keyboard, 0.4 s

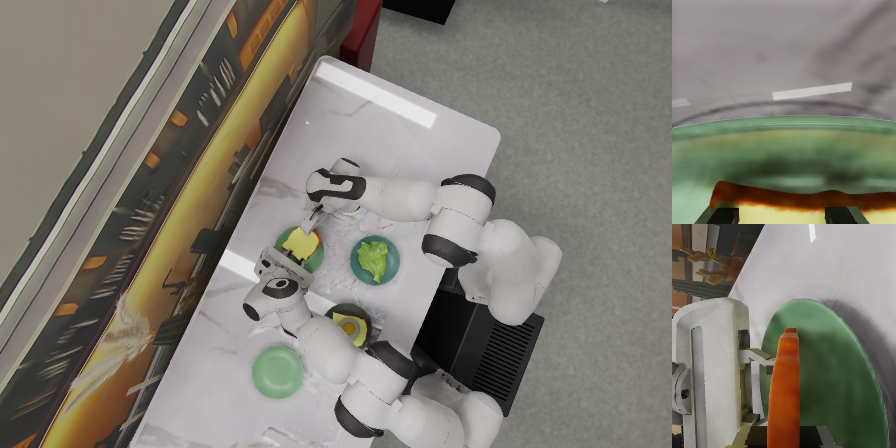R -93 1286 109, -49 48 -73, 29 88 38, 10. L -143 1332 20, 39 71 59, -82 -2 57, 39. Camera 1361, 0 99 10, 100 0 0

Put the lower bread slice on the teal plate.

-
